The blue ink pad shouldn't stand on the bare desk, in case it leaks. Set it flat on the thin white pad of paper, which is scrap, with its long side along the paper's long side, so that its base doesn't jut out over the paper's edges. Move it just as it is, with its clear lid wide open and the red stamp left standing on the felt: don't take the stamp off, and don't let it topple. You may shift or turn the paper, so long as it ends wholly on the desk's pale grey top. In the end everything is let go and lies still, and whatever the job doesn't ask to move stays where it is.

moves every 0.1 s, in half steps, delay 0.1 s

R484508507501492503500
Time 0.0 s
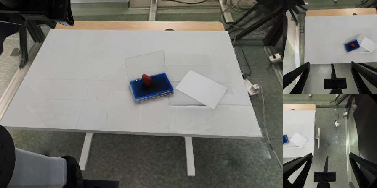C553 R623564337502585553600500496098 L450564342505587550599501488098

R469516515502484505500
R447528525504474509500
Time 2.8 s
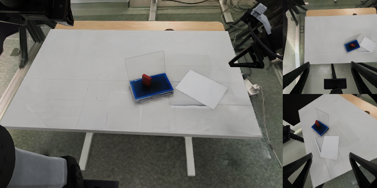C553 R555606361424563516540525588098 L450564342505587550599501488098

R421514522516458521500
R420518519515458522500
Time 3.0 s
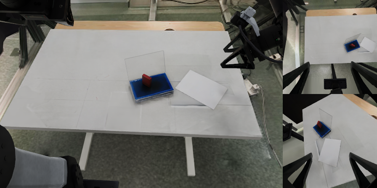C553 R550609362421561510531525592098 L450564342505587550599501488098

R427512519515462522500
R426522513512460523500
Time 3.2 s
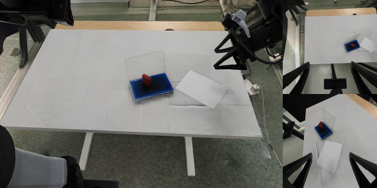C553 R544612363419558504521524595098 L450564342505587550599501488098

R424524512512456523500
R431518512511460522500
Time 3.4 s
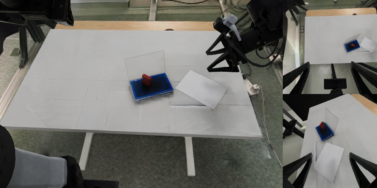C553 R540615365417555499512521597098 L450564342505587550599501488098

R430528502509458521500
R429532492504456521500
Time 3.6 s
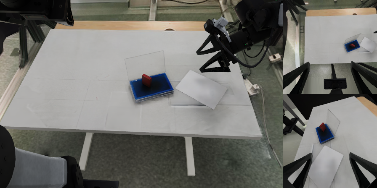C553 R535618366415553492503519598098 L450564342505587550599501488098

R436528491504462521500
R443530484501464519500
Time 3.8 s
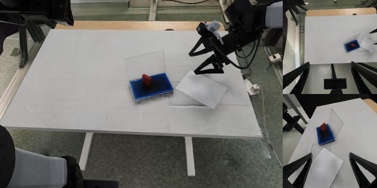C553 R531621367415551487495517598098 L450564342505587550599501488098

R453526478499466518500
R456520484499470518500
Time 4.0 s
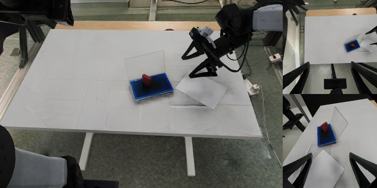C553 R527624367415549481487515598098 L450564342505587550599501488098

R461518480497474517500
R468514475495478513500
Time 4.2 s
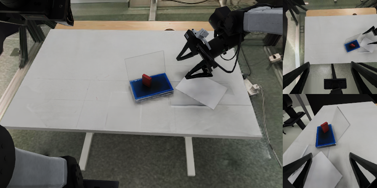C553 R524627367415547476480512597098 L450564342505587550599501488098

R474510476493480512500
R478506478493484512500
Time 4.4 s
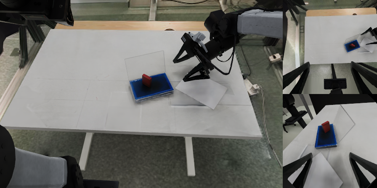C553 R521629367416546472474511596098 L450564342505587550599501488098

R481506478493486512500
R482508476492488509500
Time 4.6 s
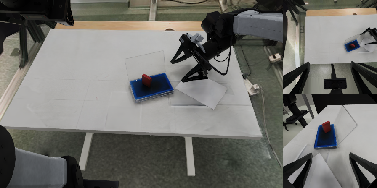C553 R521630366416545469471510595098 L450564342505587550599501488098

R480506479492488509500
R480506482492488509500
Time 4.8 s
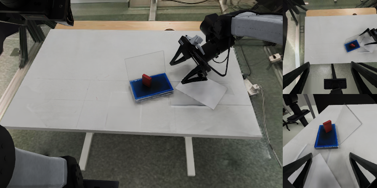C553 R520631366416545468469510595098 L450564342505587550599501488098

R485502482492490509500
R490500481491494508500
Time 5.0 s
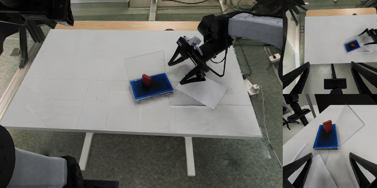C553 R519631366417544467467509594098 L450564342505587550599501488098

R493496480489496507500
R491494483490496506500
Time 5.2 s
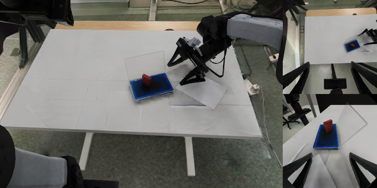C553 R519632365417544466466508594098 L450564342505587550599501488098

R491494483490496506500
R493494484490498506500
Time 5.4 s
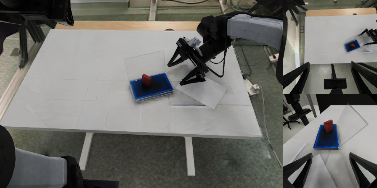C553 R519631365417544465465509593098 L450564342505587550599501488098

R492498486490498506500
R494500490494498503500
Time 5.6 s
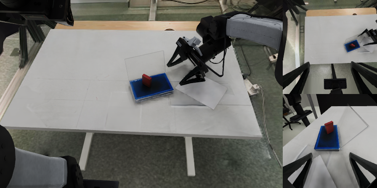C553 R518630364417542464465510593098 L450564342505587550599501488098

R499504493
hold
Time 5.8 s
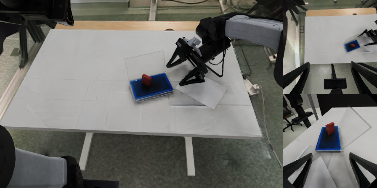C553 R518631363417540462464512592098 L450564342505587550599501488098

R501496503
R500496504
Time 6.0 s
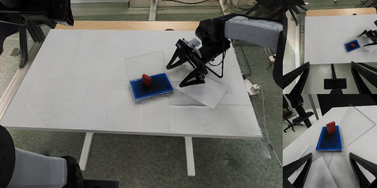C553 R518631363417540462464513592098 L450564342505587550599501488098

R500496504
R500498504
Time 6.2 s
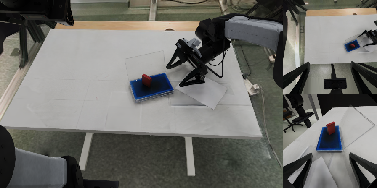C553 R518631363417540462464512592098 L450564342505587550599501488098

hold
hold
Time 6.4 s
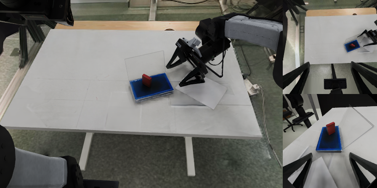C553 R518631363417540462464511592098 L450564342505587550599501488098

hold
hold
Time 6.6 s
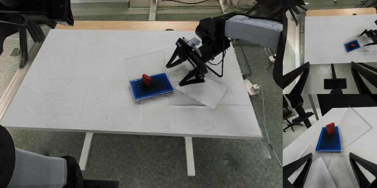C553 R518631363416540462464511593098 L450564342505587550599501488098

hold
R503512495
R506522490500498500500
R507528488
R499518490
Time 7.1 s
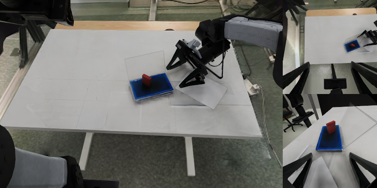C553 R518633362417540461463513592098 L450564342505587550599501488098

R492512491
R487508490
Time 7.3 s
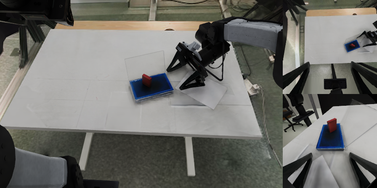C553 R518635361417540461463513592098 L450564342505587550599501488098

R483502490
R482502487
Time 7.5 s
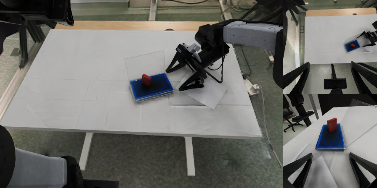C553 R517635361416538461463511592098 L450564342505587550599501488098

R485502487502500492500
R490500490500500491500
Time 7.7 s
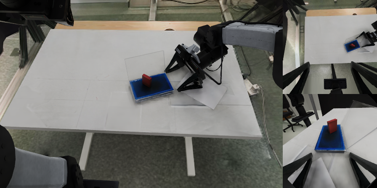C553 R516635361415536461462509592098 L450564342505587550599501488098

R495500493500500488500
R501500494500500488500
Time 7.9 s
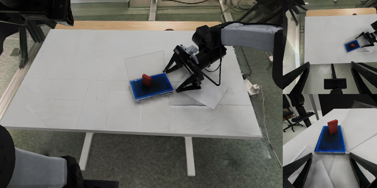C553 R515635360415536461462509592098 L450564342505587550599501488098

R501500494500500488500
R501500494500500488500
R501500494499502490500
R501500494499502490500
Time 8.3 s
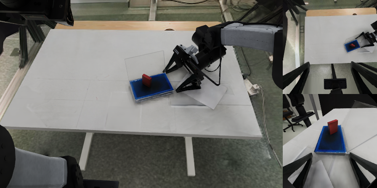C553 R515635360416537461462510592098 L450564342505587550599501488098

R503500495500500491500
R502502497
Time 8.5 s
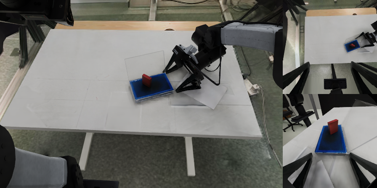C553 R515635360416539461462511592098 L450564342505587550599501488098

hold
hold
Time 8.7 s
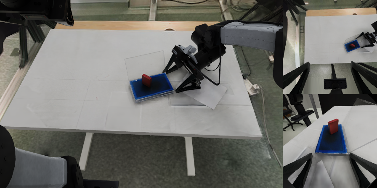C553 R515635360417540461462511592098 L450564342505587550599501488098

hold
hold
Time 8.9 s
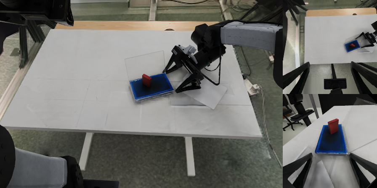C553 R515635360417541461462511592098 L450564342505587550599501488098

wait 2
R497502498
R488502498
R480502495
R473504494
R473506494
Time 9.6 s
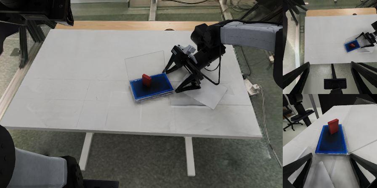C553 R514635359417541461462512592098 L450564342505587550599501488098

R479506497
R487506499
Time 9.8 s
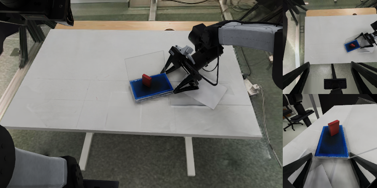C553 R512635358418541461462512592098 L450564342505587550599501488098

R492506502
R492506502501502503494
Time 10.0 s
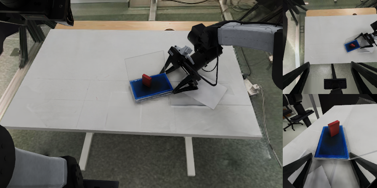C553 R512635358418541461462512592098 L450564342505587550599501488098

R492506502499502502494
R493506501499502502488
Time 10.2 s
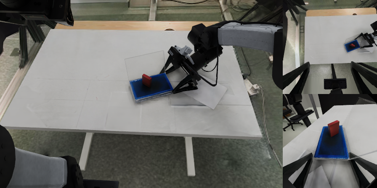C553 R512635359417541462463511592093 L450564342505587550599501488098

R494506499499500502488
R495504497499500502488
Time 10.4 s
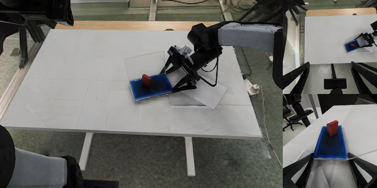C553 R512635359417541462463511592086 L450564342505587550599501488098

R497504498499500502489
R497504498499500502494
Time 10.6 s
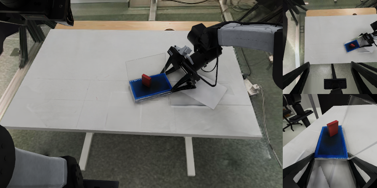C553 R511635359417541462463511592085 L450564342505587550599501488098

R497504498500498500494
R498502499500498500494
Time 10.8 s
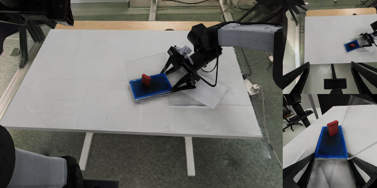C553 R511635359417541462463511592085 L450564342505587550599501488098

R498498499500498500504
R498484499
R500470500
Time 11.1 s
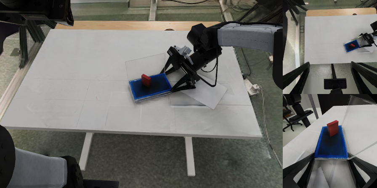C553 R511635359417541462463512592085 L450564342505587550599501488098

R501450503
R502432505
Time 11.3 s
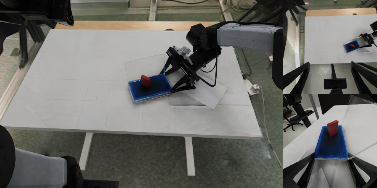C553 R511635358418542460463514592085 L450564342505587550599501488098

R502420508
R500412512504502509500
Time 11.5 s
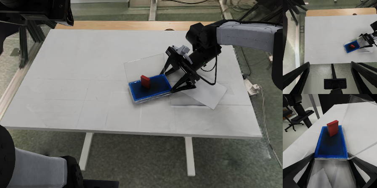C553 R511634357420544460463516591085 L450564342505587550599501488098

R501416514507502513500
R497418517510502515500
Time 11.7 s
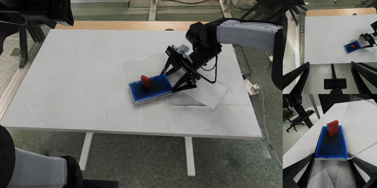C553 R511633356420544459463519591085 L450564342505587550599501488098

R496420519512500516500
R495422520512500516500
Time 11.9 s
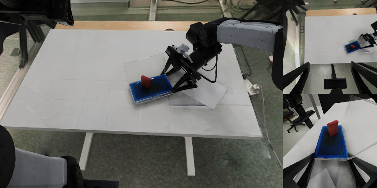C553 R512633356420544459464520591085 L450564342505587550599501488098

R495422520513500517500
R495426520513500517500
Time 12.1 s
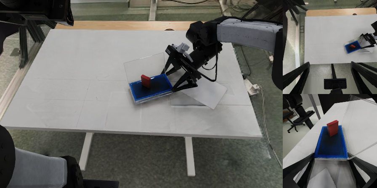C553 R511632357420545459464519591085 L450564342505587550599501488098

R497436517512500516500
R497446514510500515500
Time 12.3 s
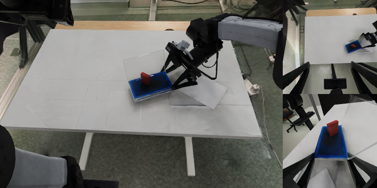C553 R511628357420545460463516592085 L450564342505587550599501488098

R498464508507500513500
R498484503501500510500
